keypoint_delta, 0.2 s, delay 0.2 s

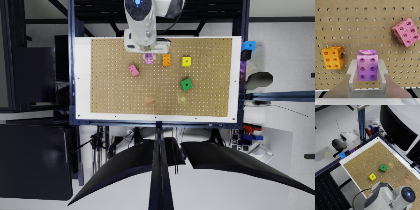R -53 614 241, 0 100 -1, -100 0 4, 41. Camera 694, -1 100 -6, 100 1 0

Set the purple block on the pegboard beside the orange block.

R482547500495501505505501501
